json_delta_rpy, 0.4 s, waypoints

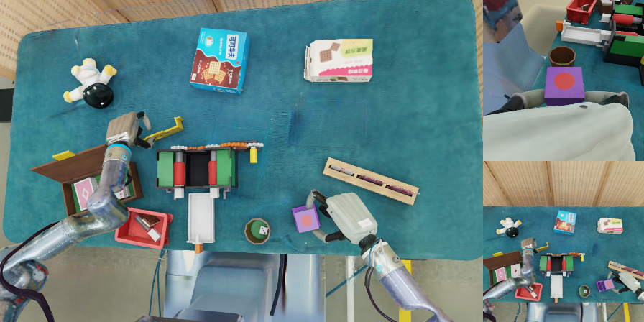R 285 -275 126, -21 80 -56, 97 25 0, 46, tips -7 94 120, -20 139 141, -25 92 89, -46 87 89, -60 89 72. L 509 176 63, 10 -57 -81, 94 32 -11, 23, tips 24 95 111, 48 126 132, 43 85 81, 56 87 66, 71 88 55. Camera 342 -253 906, 10 19 -98, 1 -98 -19

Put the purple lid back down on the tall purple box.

{"right": {"position": {"x": -0.7, "y": 0.0, "z": -10.6}, "rotation": {"roll": -0.1, "pitch": -0.1, "yaw": -0.1}, "grip": 0.29, "thumb": {"thumb_x": -0.1, "thumb_y": -0.2, "thumb_z": 0.4}, "index": {"index_x": 0.0, "index_y": -0.1, "index_z": 0.0}, "middle": {"middle_x": 0.0, "middle_y": 0.0, "middle_z": -0.1}}, "left": {"position": {"x": -0.1, "y": -0.3, "z": -0.1}, "rotation": {"roll": 0.1, "pitch": 0.0, "yaw": -0.1}, "grip": 0.21, "thumb": {"thumb_x": 0.0, "thumb_y": 0.0, "thumb_z": 0.1}, "index": {"index_x": 0.0, "index_y": 0.1, "index_z": 0.0}}}
